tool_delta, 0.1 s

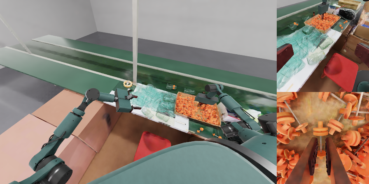R 623 730 541, 6 98 17, 94 0 -33, 10. L 10 496 377, 86 47 22, 25 -1 -97, 86. Base. Head -21 47. Camera 769, 2 73 69, 100 -3 0

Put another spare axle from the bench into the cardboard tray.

R502500488 L500500500500500500500 B500500500 E501499
